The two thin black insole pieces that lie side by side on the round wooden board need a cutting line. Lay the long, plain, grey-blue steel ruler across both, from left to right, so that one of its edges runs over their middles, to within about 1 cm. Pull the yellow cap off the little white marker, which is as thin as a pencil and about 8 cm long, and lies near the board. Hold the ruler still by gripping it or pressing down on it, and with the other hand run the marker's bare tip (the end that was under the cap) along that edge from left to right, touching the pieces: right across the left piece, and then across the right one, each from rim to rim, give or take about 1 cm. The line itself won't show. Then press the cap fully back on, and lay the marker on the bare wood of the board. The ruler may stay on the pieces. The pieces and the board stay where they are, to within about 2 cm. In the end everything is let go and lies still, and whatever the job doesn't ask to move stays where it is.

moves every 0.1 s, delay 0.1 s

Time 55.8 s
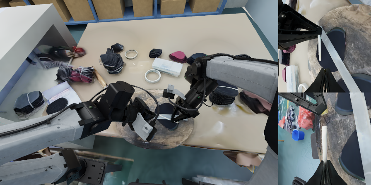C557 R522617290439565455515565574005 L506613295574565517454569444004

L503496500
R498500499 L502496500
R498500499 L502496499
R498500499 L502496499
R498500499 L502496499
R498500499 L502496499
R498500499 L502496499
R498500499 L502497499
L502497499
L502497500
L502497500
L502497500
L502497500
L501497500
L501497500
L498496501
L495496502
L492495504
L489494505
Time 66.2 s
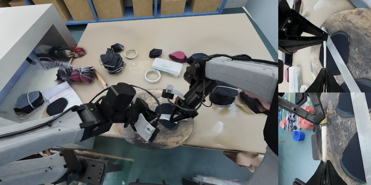C557 R521617290438564454514566574005 L508612295576562519456570444004

R496498503 L501499497
R496498503 L501499497
R496498502 L501499497
R496499501 L501500497
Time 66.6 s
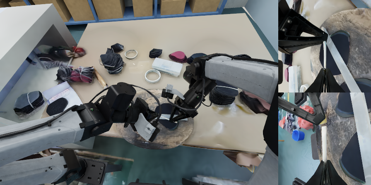C557 R521617290439565454514565575005 L508612295576562519457570443004

R496499501 L501500497
R496499501 L501500497
R496499501 L501500497
R497499501 L501500497
R497499501 L501500497
R497499501 L501500497
R497499501 L501500497
R497499501 L501500497
R497499501 L501500497
R497499501 L501499497
R497498501 L501500497
R497498501 L501499497
R494496502501502504497 L504498493499504498497
R491493504501502507497 L508497489498506497497
R485488505501503510497 L511495484497508496497
R479484507502504513497 L515494478496511495497
R474479510503505516497 L517492474495513493497
